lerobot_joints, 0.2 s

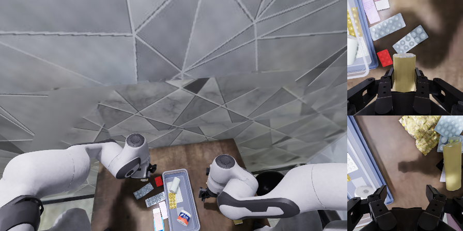R joints 8 -22 -21 -168 0 141 13, 185 -138 125, -17 1 -99, -17 -99 2, 70. L joints -12 -17 42 -159 20 145 94, 328 195 141, 0 0 -100, 4 100 0, 34. Camera -42 72 1067, 63 -4 -77, -4 -100 1
{"right_j1.pos": 7.6, "right_j2.pos": -22.2, "right_j3.pos": -20.7, "right_j4.pos": -168.2, "right_j5.pos": -0.5, "right_j6.pos": 141.0, "right_j7.pos": 12.7, "right_grip.pos": 82, "left_j1.pos": -11.8, "left_j2.pos": -17.1, "left_j3.pos": 42.4, "left_j4.pos": -159.3, "left_j5.pos": 20.0, "left_j6.pos": 144.7, "left_j7.pos": 93.9, "left_grip.pos": 40}

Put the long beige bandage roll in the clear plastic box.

{"right_j1.pos": 3.6, "right_j2.pos": -26.1, "right_j3.pos": -28.9, "right_j4.pos": -169.2, "right_j5.pos": -3.2, "right_j6.pos": 133.0, "right_j7.pos": -4.0, "right_grip.pos": 82, "left_j1.pos": -11.9, "left_j2.pos": -16.7, "left_j3.pos": 42.4, "left_j4.pos": -159.0, "left_j5.pos": 20.0, "left_j6.pos": 144.7, "left_j7.pos": 93.9, "left_grip.pos": 0}
